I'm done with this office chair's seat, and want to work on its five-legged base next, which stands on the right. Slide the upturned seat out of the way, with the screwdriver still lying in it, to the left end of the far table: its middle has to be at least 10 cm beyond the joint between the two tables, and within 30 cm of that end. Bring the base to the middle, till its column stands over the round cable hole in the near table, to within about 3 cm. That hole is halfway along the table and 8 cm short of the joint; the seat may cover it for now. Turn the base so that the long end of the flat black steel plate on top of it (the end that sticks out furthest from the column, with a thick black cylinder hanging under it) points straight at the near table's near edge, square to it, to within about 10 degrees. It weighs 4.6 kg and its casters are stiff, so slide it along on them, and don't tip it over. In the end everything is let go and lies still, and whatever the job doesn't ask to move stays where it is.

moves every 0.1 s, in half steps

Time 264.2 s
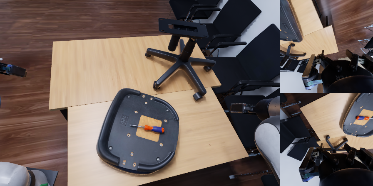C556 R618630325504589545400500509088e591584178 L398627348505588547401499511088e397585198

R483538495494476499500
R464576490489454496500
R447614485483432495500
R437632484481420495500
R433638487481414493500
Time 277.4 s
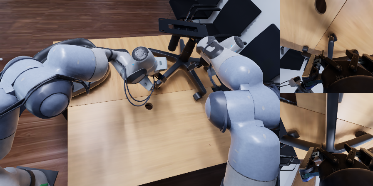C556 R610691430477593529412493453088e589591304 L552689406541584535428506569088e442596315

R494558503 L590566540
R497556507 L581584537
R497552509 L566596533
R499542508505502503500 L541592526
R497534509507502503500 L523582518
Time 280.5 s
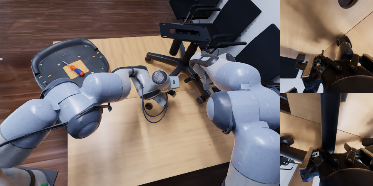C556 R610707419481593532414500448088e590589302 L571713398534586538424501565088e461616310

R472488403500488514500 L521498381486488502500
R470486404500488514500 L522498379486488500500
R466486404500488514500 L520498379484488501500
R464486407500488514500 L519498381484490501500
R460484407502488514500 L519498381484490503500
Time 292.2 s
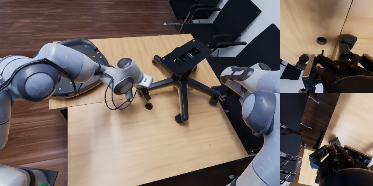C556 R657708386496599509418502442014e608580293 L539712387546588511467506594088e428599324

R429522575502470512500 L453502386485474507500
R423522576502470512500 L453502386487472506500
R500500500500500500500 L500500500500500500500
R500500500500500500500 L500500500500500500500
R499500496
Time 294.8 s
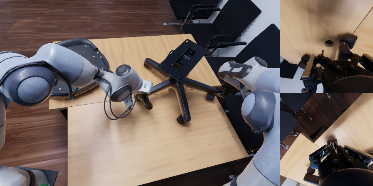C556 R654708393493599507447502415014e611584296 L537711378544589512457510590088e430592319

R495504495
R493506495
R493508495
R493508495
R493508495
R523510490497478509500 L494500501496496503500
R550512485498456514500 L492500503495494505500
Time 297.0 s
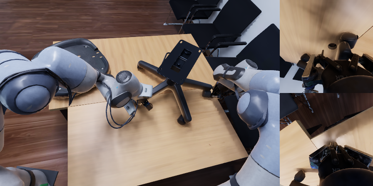C556 R650719398491600503477501403014e615592302 L535711369541590515443512581088e434586312

R380518561499468518500 L487496385490472500500
R380520557499468520500 L489496386492472499500
R377522553499468520500 L491494388492472499500
R377524551497468521500 L494494390491472497500
R376524545497468519500 L494490393491472495500
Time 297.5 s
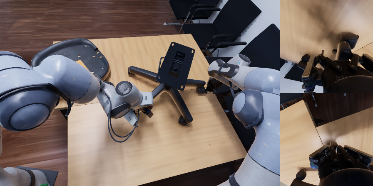C556 R641718405489599503493502400014e614595305 L534712358538591517432514572088e438581303

R375524541495468519500 L497490395493472495500
R500500500500500500500 L500500500500500500500
R500500500500500500500 L500500500500500500500
R503500495 L501496504
R497504494 L501496504
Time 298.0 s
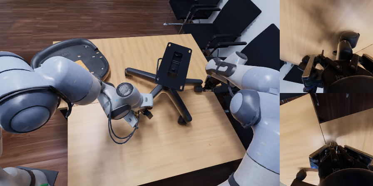C556 R640717408490599503497502400014e613597306 L533713357536592517432514572088e439581302

R495506493 L501496504
R495508493 L501496504
R495508493 L501496504
R495508493 L501496504
R495508493 L501496504
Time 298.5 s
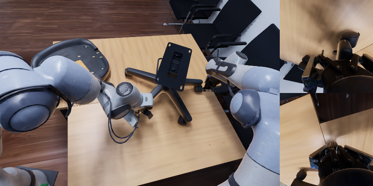C556 R640717408490599503497502400014e613596306 L534713357537591517432514572088e439581302

R495508493
R495508493
R495506495
R495504497
R496502499
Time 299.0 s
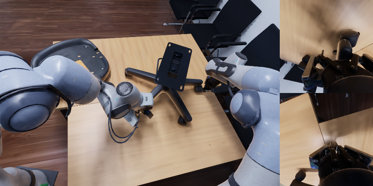C556 R639718407490599502497502400014e613597306 L534712357537591517432514572088e439581302

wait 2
R491508520500496510500 L484494490499492496500
R486514537499494520500 L470486481497486494500
R472516537499494518500 L477488471497486494500
R462518537501496516500 L486488466497488496500
R444518532502494514500 L495484456498488498500
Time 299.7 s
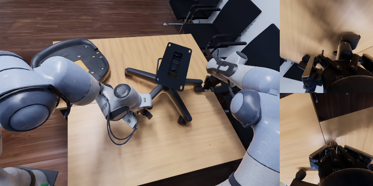C556 R638719408486599500498500400014e615599307 L533713356539590518430517569088e439581302

R425514527502492512500 L501482445498488498500
R414512529502486514500 L502480427496484499500
R402512531502482514500 L503480408496480499500
R393514530502478514500 L503480396494476499500
R389514529500476514500 L506480391494476499500
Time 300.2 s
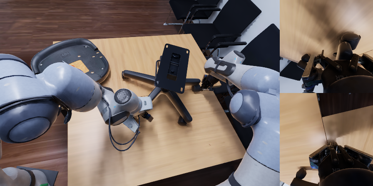C556 R634718410486599501504501400014e614599307 L533713351537591520424517563088e442579296

R389516527498474514500 L508480391493476497500
R391516524498474514500 L511480395493476495500
R394516522496472515500 L514478402495474493500
R396516519496472515500 L517476406495474493500
R393516518494472515500 L519474408495472493500
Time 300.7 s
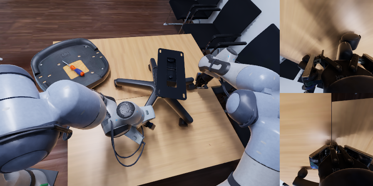C556 R624718413484599500518503402014e612600308 L534714338534591523416518551088e448576284

R393516518494470515500 L523474407495472493500
R389516515494470515500 L525472409494472491500
R387518515494470513500 L526472411494472491500
R386518511494470513500 L528472412494472489500
R500500500500500500500 L500500500500500500500
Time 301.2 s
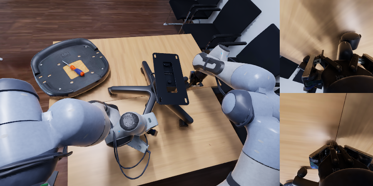C556 R615718415484599497532503405014e610602310 L535714330532592525412519543088e451576275

R500500500500500500500 L500500500
R504500497
hold
L501498504
L501496506
L501496506
R492508513497496507500 L498476512497490494500
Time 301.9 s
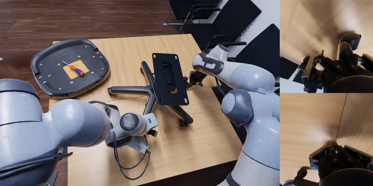C556 R615718415484599497532502405014e609602310 L535715330532592525412519543088e451576275

R482516525492494513500 L493456517496480488500
R469518521492494513500 L502458512496480488500
R454520518496494513500 L512464498494484491500
R439520510500494510500 L517470481495488495500
R425516500500492510500 L525474469497488494500
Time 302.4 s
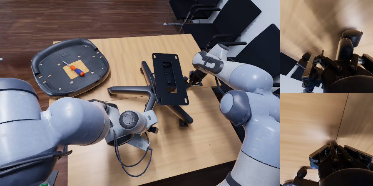C556 R614719416483598494533500406014e610605311 L536713332533591526410522538088e451576274

R411516499498486512500 L531474452495484495500
R398516499498480512500 L534474439495480493500
R388516496498476512500 L541474428495478493500
R385516493496474513500 L546474425496476490500
R383516491494472513500 L548476425496474490500
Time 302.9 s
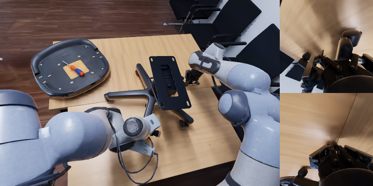C556 R607718417483598494542502409014e608605311 L538712325530591528407523527088e452576266

R387518489494472513500 L549476429496474490500
R394518487492474513500 L547480439496476490500
R404518486492476512500 L544480450498478490500
R443516501492482512500 L517476471499484492500
R481512517492488512500 L494474487501488492500
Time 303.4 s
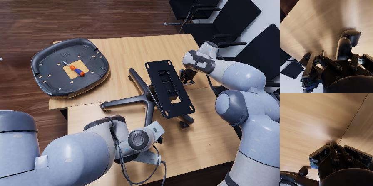C556 R598718416482598492552502415014e606605312 L541711317529591530405525517088e453576256

R512480520492492512540 L476446492499492492500
R532446523493494509540 L462420488499492492500
R557408513497496509540 L446390479497494494500
R573382498499496508540 L435376464493494495500
R554408493501496506540 L437406454489496498500
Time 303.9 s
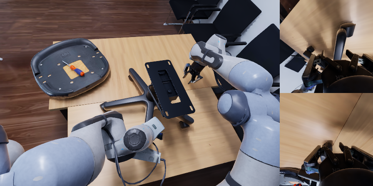C556 R607706418481597488553500415060e608605311 L538696319531588536405526518088e445571250

R556416481501496506534 L431430449484496499500
R530452483499494506522 L438466456484496501500
R538454471499494506509 L433464461486496500500
R541458469499494506500 L437468460486496500500
R547454468499496506500 L437468460486496498500e424480460
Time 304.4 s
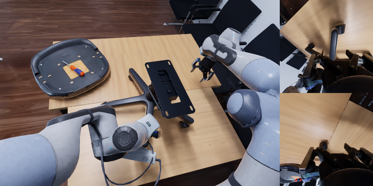C556 R616694415480597489553501415087e612599308 L530684317531588537405527517088e431564246

R532464474499496506500 L448486458484498499500
R515478481499496506500 L461504462484500501500e466492477
R498492488499494506500 L472510476490500502500
R490500491499494506500 L478508489494496503500
R489502494499494506500 L483506497494496501500
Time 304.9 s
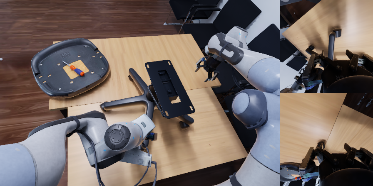C556 R620691413480597489553501415087e613596306 L527683312532589532405528517088e426563243

R493500495499496504500 L483504497496496501500
R493498497499496504500 L485504496496496501500
R495498497499496504500 L485504494
R495498497499496504500 L487506492
R496498499501496504500 L487506492
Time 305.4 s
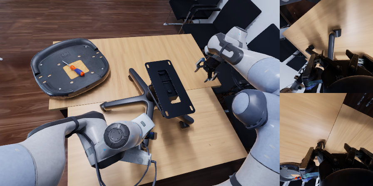C556 R620691412480597488553501415087e613596306 L526683313532589531406529516088e426563243

R496498499501496504500 L487506492
R496498499501496504500 L487506492
R496498499501496504500 L487506492
R496498499501496504500 L487506492
R496498499501496504500 L487504494
R496498499 L489502498
R496498499 L494500499
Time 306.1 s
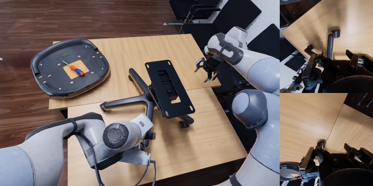C556 R620691412480597488555501416087e613596306 L525683312531590531405528514088e426563242

R498498498
L499502494
L501502494
L501502494
L499502496
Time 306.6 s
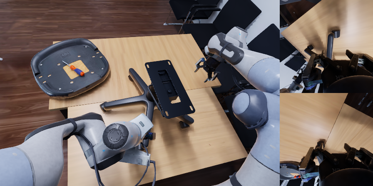C556 R620691412479597488555502416087e614596305 L525683312531590531405528514088e425563242

hold
hold
hold
hold
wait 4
L503500495
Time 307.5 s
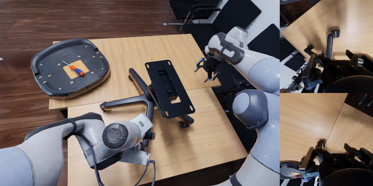C556 R619691412478597488555502416087e614596305 L524684313531590531405528514088e425563242

L503500495
L503500495
L503500495
L503500495
L503500495
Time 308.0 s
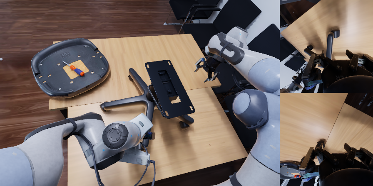C556 R619691412478597488555502416087e614596305 L524684312531590531405528514088e425563242

L503500495
L503500495
L502500498
hold
hold
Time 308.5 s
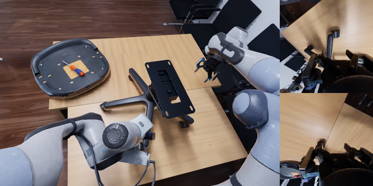C556 R619691412478597488555502416087e614596305 L524684312531590531405528514088e425563242

done
